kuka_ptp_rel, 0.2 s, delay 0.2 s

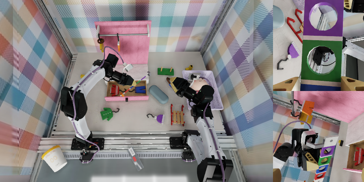R joints -4 43 30 12 -53 68, 266 -194 299, 68 74 -2, 25 -25 -94, 78. L joints -23 105 92 -61 66 6, 291 16 242, -26 -88 -39, -46 -24 85, 37. Camera -161 1 954, 50 0 -87, -1 -100 -1

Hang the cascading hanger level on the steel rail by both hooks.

R: PTP_REL {A1 8.39, A2 -1.19, A3 -2.47, A4 5.03, A5 8.12, A6 3.76}
R: GRIP(77.4)
L: PTP_REL {A1 -1.41, A2 -4.65, A3 -3.40, A4 11.75, A5 -0.34, A6 -15.71}
L: GRIP(0.0)
